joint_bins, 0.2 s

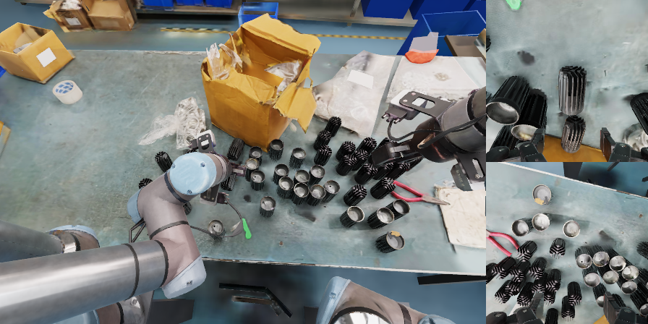R joints 69 -125 121 -99 -82 -32, 344 -299 308, 26 6 -96, -21 98 0, 70. L joints 28 -90 139 -160 -65 -46, 423 79 115, 53 -11 -84, 18 98 -1, 66. Camera 72 -1 750, 50 4 -87, 5 -100 -2

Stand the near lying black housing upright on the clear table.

128 128 128 128 128 128 203 127 129 131 124 128 127 192
